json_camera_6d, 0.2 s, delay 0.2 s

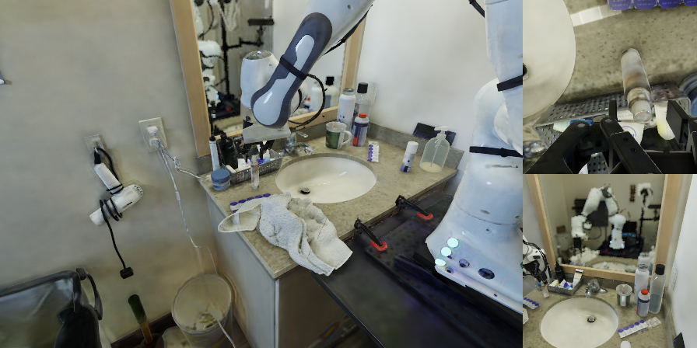R -27 -57 875, -5 70 71, -95 18 -24, 50. Camera 523, -3 -85 -52
{"arm": {"position": [-0.027, -0.057, 0.875], "rotation": [0.300, 0.692, -0.657, -0.953, 0.183, -0.243], "gripper": 0.050}}

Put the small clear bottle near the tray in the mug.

{"arm": {"position": [-0.028, -0.057, 0.875], "rotation": [0.299, 0.692, -0.657, -0.953, 0.180, -0.243], "gripper": 0.010}}
